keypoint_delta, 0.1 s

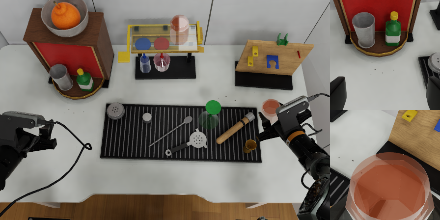R 326 855 357, -21 54 82, 89 -25 39, 56. L -339 743 277, 11 57 81, 99 0 -14, 71. Camera 1001, 0 92 39, 100 0 0

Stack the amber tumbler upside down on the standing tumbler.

R488463552538495522520487500 L500500500504500499496500501
